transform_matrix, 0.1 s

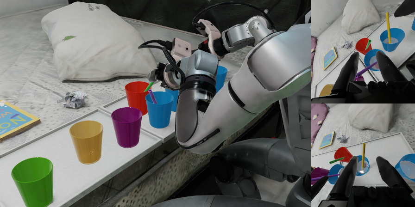R 395 -142 150, 81 15 -56, -5 -95 -32, 40. L 366 11 153, 83 -29 -47, -50 -75 -43, 41. Camera -181 583 513, 61 -63 -48, -71 -70 0
right matrix: 0.579 -0.050 0.814 0.395 -0.289 -0.946 0.148 -0.142 0.763 -0.321 -0.562 0.150; gripper: 0.040
left matrix: 0.223 -0.503 0.835 0.366 -0.597 -0.747 -0.291 0.011 0.770 -0.434 -0.468 0.153; gripper: 0.041

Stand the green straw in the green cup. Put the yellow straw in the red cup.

right matrix: 0.582 -0.041 0.812 0.400 -0.295 -0.941 0.164 -0.139 0.758 -0.335 -0.560 0.150
left matrix: 0.216 -0.520 0.827 0.371 -0.601 -0.738 -0.307 0.002 0.769 -0.431 -0.472 0.150; gripper: 0.040
